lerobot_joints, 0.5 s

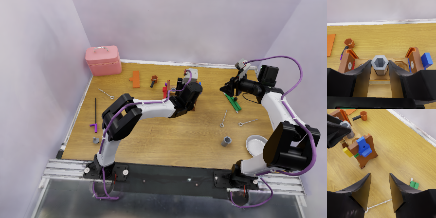R joints -9 85 64 -16 -52 -31, 397 -243 204, 61 70 -37, 75 -66 0, 39. L joints -54 115 80 17 -54 -12, 419 -44 171, 98 3 -18, 2 -100 -6, 35. Camera -171 36 843, 54 2 -84, 6 -100 2
{"right_j1.pos": -9.2, "right_j2.pos": 84.8, "right_j3.pos": 64.2, "right_j4.pos": -16.3, "right_j5.pos": -51.7, "right_j6.pos": -31.0, "right_grip.pos": 45, "left_j1.pos": -54.2, "left_j2.pos": 115.4, "left_j3.pos": 80.2, "left_j4.pos": 16.9, "left_j5.pos": -54.4, "left_j6.pos": -12.0, "left_grip.pos": 41}

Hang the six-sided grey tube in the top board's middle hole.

{"right_j1.pos": -9.2, "right_j2.pos": 84.8, "right_j3.pos": 64.2, "right_j4.pos": -16.3, "right_j5.pos": -51.7, "right_j6.pos": -31.0, "right_grip.pos": 46, "left_j1.pos": -54.3, "left_j2.pos": 117.9, "left_j3.pos": 77.2, "left_j4.pos": 21.2, "left_j5.pos": -54.5, "left_j6.pos": -11.7, "left_grip.pos": 0}
